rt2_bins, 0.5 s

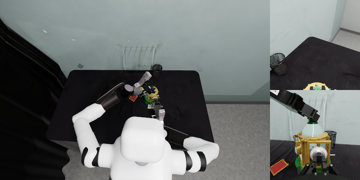R 458 -104 118, 98 18 9, 18 -98 0, 10. L 520 -75 212, 47 -72 -52, -84 -55 0, 20. Camera -100 23 1249, 50 3 -87, 5 -100 0

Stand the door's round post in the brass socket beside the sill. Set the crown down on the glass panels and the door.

0 138 125 128 128 126 200 255 128 127 130 127 127 128 255
